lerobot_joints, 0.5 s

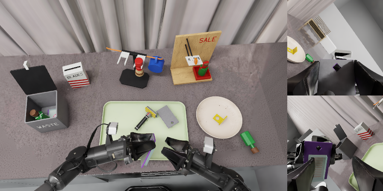R joints 32 41 -15 -45 -42 89, 165 -78 205, 52 84 14, 63 -27 -73, 59. L joints -36 66 -37 57 -51 -101, 170 -23 235, 19 -98 10, -62 -4 79, 56. Camera 17 -8 848, 46 0 -89, -3 -100 -2
{"right_j1.pos": 31.7, "right_j2.pos": 40.6, "right_j3.pos": -15.1, "right_j4.pos": -45.1, "right_j5.pos": -41.5, "right_j6.pos": 89.0, "right_grip.pos": 59, "left_j1.pos": -36.3, "left_j2.pos": 66.2, "left_j3.pos": -36.7, "left_j4.pos": 56.8, "left_j5.pos": -51.3, "left_j6.pos": -101.4, "left_grip.pos": 56}

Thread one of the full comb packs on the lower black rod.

{"right_j1.pos": 44.9, "right_j2.pos": 38.1, "right_j3.pos": -14.6, "right_j4.pos": -38.2, "right_j5.pos": -35.7, "right_j6.pos": 90.3, "right_grip.pos": 60, "left_j1.pos": -32.9, "left_j2.pos": 68.4, "left_j3.pos": -39.9, "left_j4.pos": 56.9, "left_j5.pos": -58.1, "left_j6.pos": -107.5, "left_grip.pos": 46}
